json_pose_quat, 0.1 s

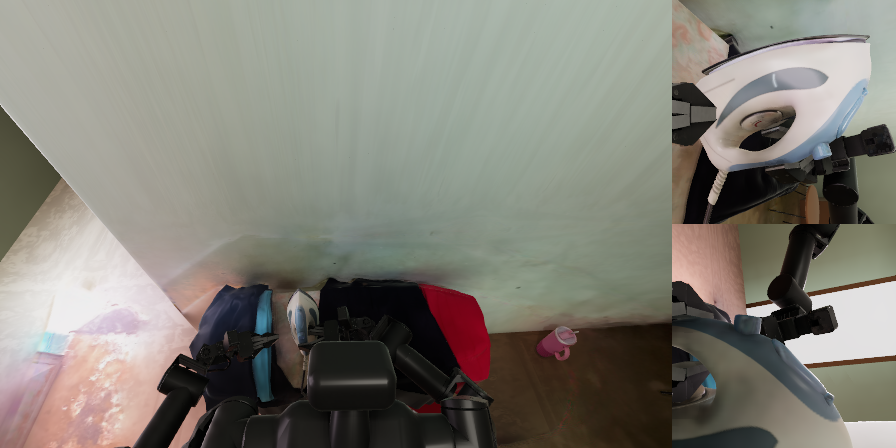R 308 126 156, -11 99 -12, 99 9 -12, 37. L 324 226 124, 37 -88 -29, -93 -34 -15, 0. Camera -64 31 1183, 64 -1 -77, 0 -100 1
{"right": {"position": [0.308, 0.126, 0.156], "rotation": [0.520, -0.533, -0.525, -0.412], "gripper": 0.037}, "left": {"position": [0.324, 0.226, 0.124], "rotation": [0.292, 0.630, -0.496, 0.521], "gripper": 0.000}}

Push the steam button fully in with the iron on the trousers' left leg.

{"right": {"position": [0.314, 0.115, 0.182], "rotation": [0.556, -0.560, -0.476, -0.389], "gripper": 0.000}, "left": {"position": [0.338, 0.216, 0.141], "rotation": [0.294, 0.641, -0.496, 0.507]}}
